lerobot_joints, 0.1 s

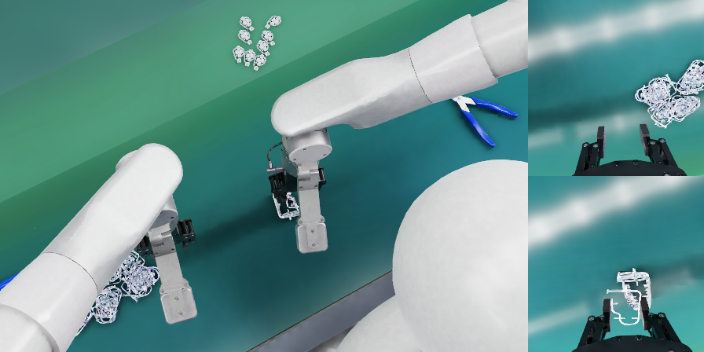R joints 93 16 -120 -91 5 2 60, 372 -32 47, 0 1 -100, 33 95 0, 33. L joints -103 44 122 -103 20 -42 -56, 374 197 101, 0 0 -100, 19 98 0, 42. Camera 19 227 1221, 32 -18 -93, -49 -87 0
{"right_j1.pos": 93.5, "right_j2.pos": 16.3, "right_j3.pos": -119.9, "right_j4.pos": -91.1, "right_j5.pos": 4.7, "right_j6.pos": 1.6, "right_j7.pos": 60.2, "right_grip.pos": 47, "left_j1.pos": -102.6, "left_j2.pos": 44.1, "left_j3.pos": 122.3, "left_j4.pos": -102.7, "left_j5.pos": 19.9, "left_j6.pos": -41.6, "left_j7.pos": -55.7, "left_grip.pos": 60}

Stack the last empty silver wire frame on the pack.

{"right_j1.pos": 93.5, "right_j2.pos": 14.3, "right_j3.pos": -120.8, "right_j4.pos": -89.6, "right_j5.pos": 4.9, "right_j6.pos": 0.0, "right_j7.pos": 59.3, "right_grip.pos": 41, "left_j1.pos": -102.6, "left_j2.pos": 44.1, "left_j3.pos": 122.3, "left_j4.pos": -102.7, "left_j5.pos": 19.9, "left_j6.pos": -41.6, "left_j7.pos": -55.7, "left_grip.pos": 61}
